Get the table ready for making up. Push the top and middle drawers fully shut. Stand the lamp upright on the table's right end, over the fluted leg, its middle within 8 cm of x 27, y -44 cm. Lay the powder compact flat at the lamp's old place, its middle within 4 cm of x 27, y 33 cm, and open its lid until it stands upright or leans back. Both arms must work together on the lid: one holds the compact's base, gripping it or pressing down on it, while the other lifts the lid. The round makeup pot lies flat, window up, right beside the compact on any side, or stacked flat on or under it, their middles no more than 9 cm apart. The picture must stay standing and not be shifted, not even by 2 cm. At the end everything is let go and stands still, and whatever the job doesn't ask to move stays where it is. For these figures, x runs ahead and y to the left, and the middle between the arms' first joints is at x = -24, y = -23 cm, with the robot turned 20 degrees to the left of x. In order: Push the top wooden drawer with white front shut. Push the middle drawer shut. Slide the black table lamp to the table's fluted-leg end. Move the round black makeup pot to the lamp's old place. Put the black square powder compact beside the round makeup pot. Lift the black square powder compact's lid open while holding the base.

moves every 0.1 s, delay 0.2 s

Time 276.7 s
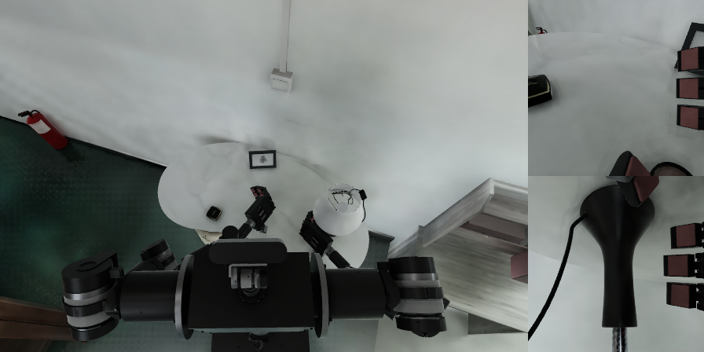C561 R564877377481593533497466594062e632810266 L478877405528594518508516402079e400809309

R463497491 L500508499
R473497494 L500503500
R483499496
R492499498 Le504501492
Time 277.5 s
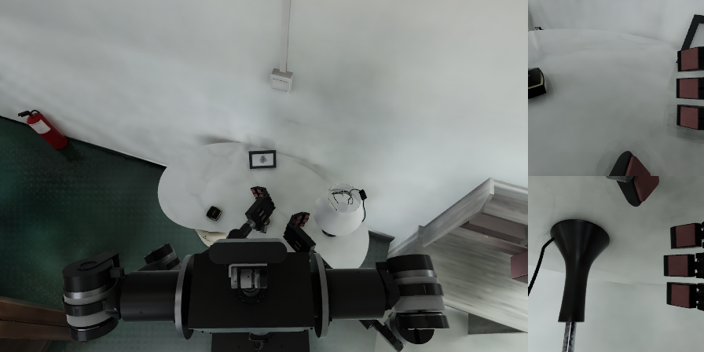C561 R548875373480593532498467594062e613813256 L478881406527595518508517402079e405808306

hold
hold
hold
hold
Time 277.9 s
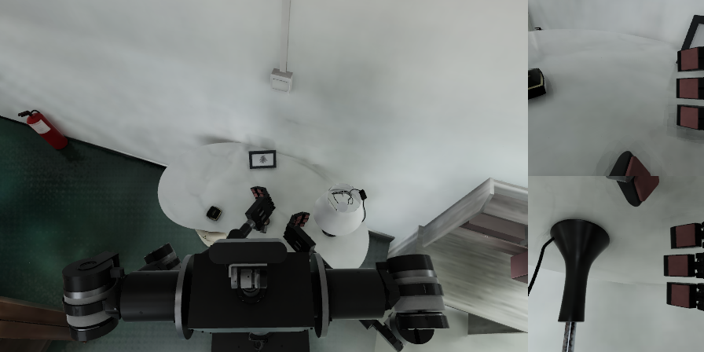C561 R548875373480593532498467594062e613813256 L478881406527595518507517402079e405808306

R500500497 L501496499
R501499493 L501491497
R502497485 L505486492
R503496480 L508482487
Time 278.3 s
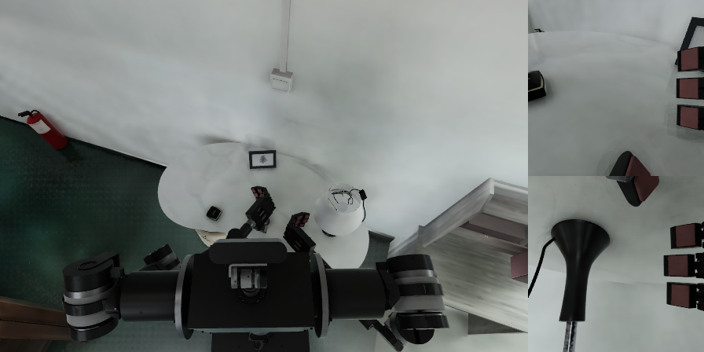C561 R548875372480593532498467594062e614812255 L479878406526595519507518402079e406809303

R504496476 L514489479
R504496475 L518497473
R503497476 L521499472e505500495
R503496477 L522502471e507499496
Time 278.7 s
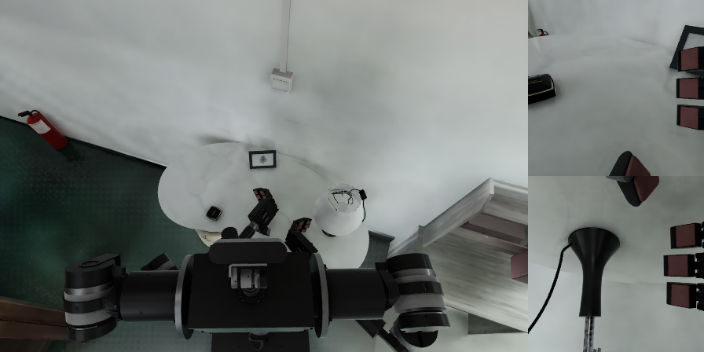C561 R550873362480593533498466594061e617810249 L484873398527595518508517402079e408810296

R502497484 L517504480
R501499490 L512509484
R501500496 L507512492
L503514498
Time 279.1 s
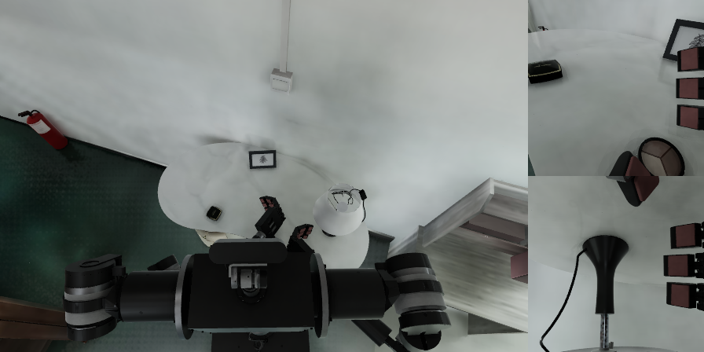C561 R551872355480593532498467594061e620808244 L491875388528594518508516402079e411809294

L500510500e508497497
L500505501e508498494
L500503499
hold
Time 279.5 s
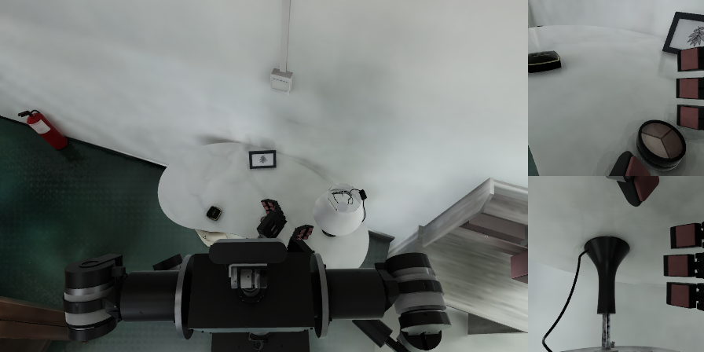C561 R551872355480593532498467594061e621807244 L493881387527594518508517402079e415808294

hold
hold
L500501502500500500495
L500502504500500500495
L500502506500501500491
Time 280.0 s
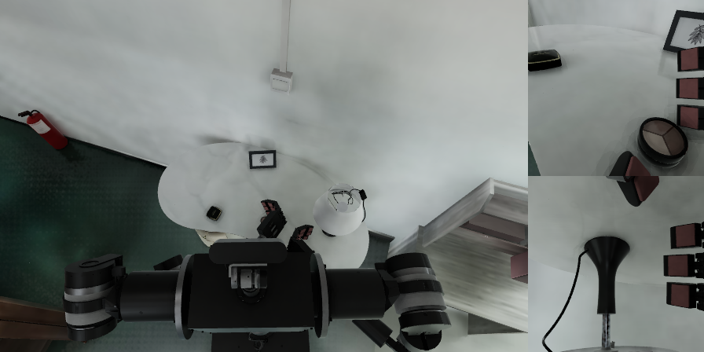C561 R551872355480593532498467594061e621807244 L493881387527595518508517402073e416807294

L500503507500501500490
L500502506500500500492e509496500
L500500504500500501491e509496496
L500501500500500501492
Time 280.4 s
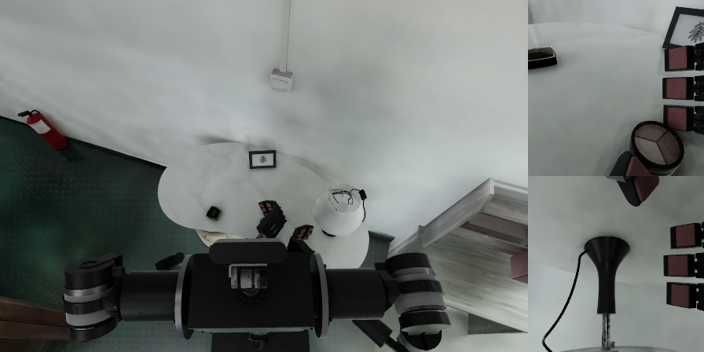C561 R551872355480593532498467594061e621807244 L493882389528594518507516402059e417806296

L500499500500500500491
L500488501
L500479500
L499481499
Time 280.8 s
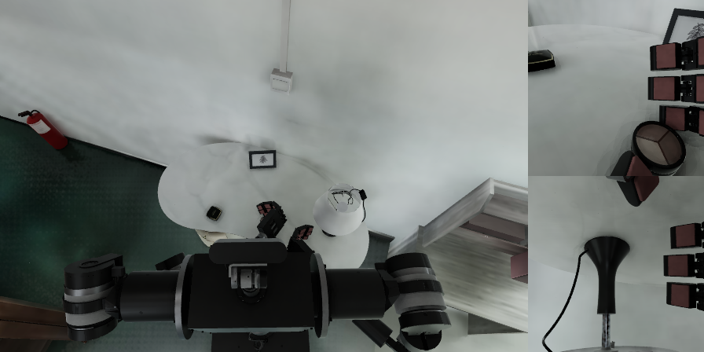C561 R551872355480593532498467594061e621807244 L493879390526595518506517402045e419806293

L499484499
L499492498
hold
hold
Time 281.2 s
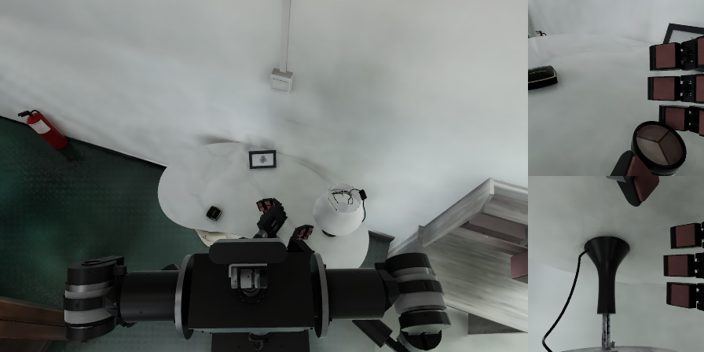C561 R551872355480593532498467594061e621807244 L493873390526595518506517402045e419806286

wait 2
R497500503499502503500 L491500504500499500500
R494500505498505505500 L482500508
R487498512496509509500e468504497 L464502516500496499500
R480498518494513514500 L447502523500494499500
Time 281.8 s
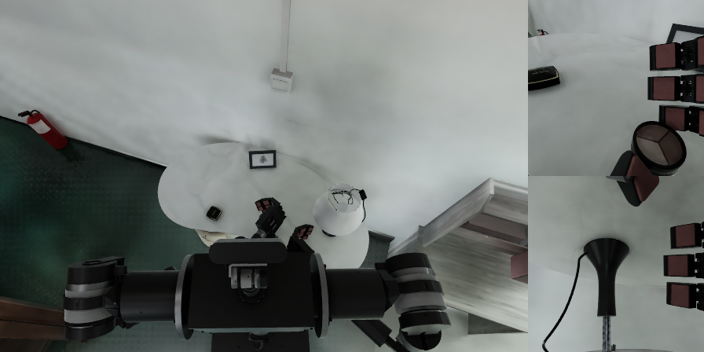C561 R550872356478592532502468595061e616808244 L489872392526595518507517402045e419806284

R476497521494516517507 L440501526500494500500e515489482
R474496521493516518507 L438504524498493499500e508493492
R472494523493516518500 L438502526499494500500
R471494522493518519500 L438499528501495502500
